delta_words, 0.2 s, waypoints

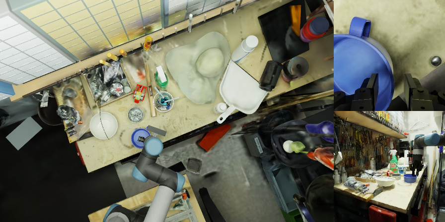R -93 1497 -52, -12 99 3, 93 13 -33, 28. Camera 1550, 0 100 7, 100 0 0

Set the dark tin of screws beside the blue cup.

R left 5 up 35 away 9 tipaway 1 ccw 4 tipright 1 open 1
